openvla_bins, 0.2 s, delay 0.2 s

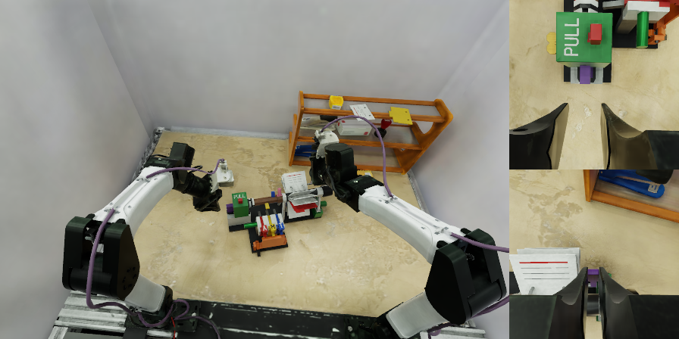R 196 5 816, -16 -33 93, 98 -15 12, 11. L -117 105 783, 69 35 63, 17 77 -61, 34. Camera 819, 2 -62 -79

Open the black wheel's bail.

127 127 134 100 132 125 25 128 128 128 128 128 128 97
